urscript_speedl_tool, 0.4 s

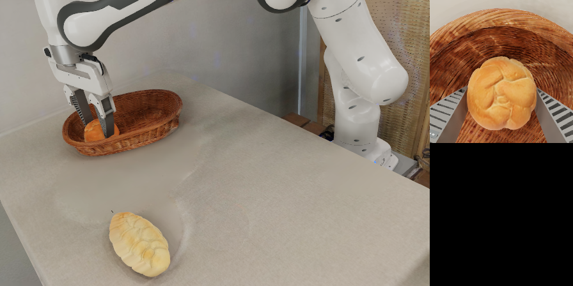R -369 515 881, 1 100 0, -78 1 63, 77. Camera 553, -6 56 83, 99 11 0

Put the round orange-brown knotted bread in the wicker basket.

speedl(in_tool([-0.002, 0.000, 0.009, 0.00, -0.01, 0.00]), a=5)
rq_move(31)
